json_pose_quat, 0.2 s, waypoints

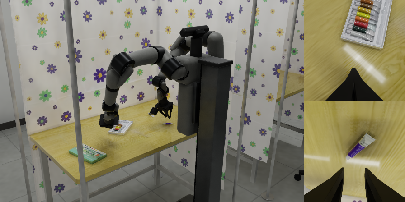R 267 -70 58, -8 -30 -95, 99 7 -10, 28. L 306 319 84, 50 -40 -77, -63 -78 0, 0. Camera -1088 1146 823, 73 -59 -34, -63 -78 0
{"right": {"position": [0.267, -0.070, 0.058], "rotation": [0.074, 0.668, 0.728, -0.139], "gripper": 0.028}, "left": {"position": [0.306, 0.319, 0.084], "rotation": [0.112, 0.886, -0.313, 0.323], "gripper": 0.000}}

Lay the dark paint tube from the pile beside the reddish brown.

{"right": {"position": [0.266, -0.071, 0.054], "rotation": [0.061, 0.744, 0.647, -0.155], "gripper": 0.030}, "left": {"rotation": [0.112, 0.886, -0.314, 0.323]}}
